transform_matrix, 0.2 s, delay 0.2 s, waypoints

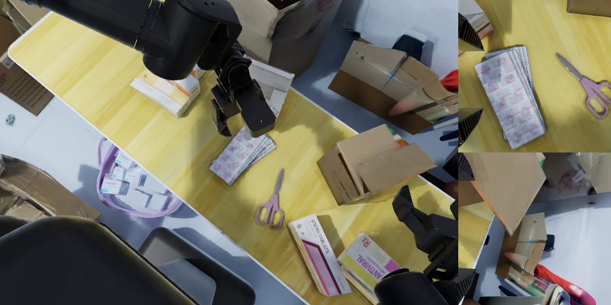R 477 -326 135, 77 24 -59, 29 -96 0, 94. L 414 73 88, -4 -21 -98, -86 51 -7, 69. Camera 177 -41 756, 23 15 -96, 54 -84 0
right matrix: 0.561 0.292 0.775 0.477 0.173 -0.956 0.235 -0.326 0.810 0.002 -0.587 0.135; gripper: 0.094
left matrix: -0.511 -0.858 -0.044 0.414 -0.836 0.508 -0.206 0.073 0.199 -0.068 -0.978 0.088; gripper: 0.069

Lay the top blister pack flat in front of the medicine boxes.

left matrix: -0.902 -0.428 -0.053 0.391 -0.423 0.903 -0.081 0.065 0.082 -0.051 -0.995 0.078; gripper: 0.070
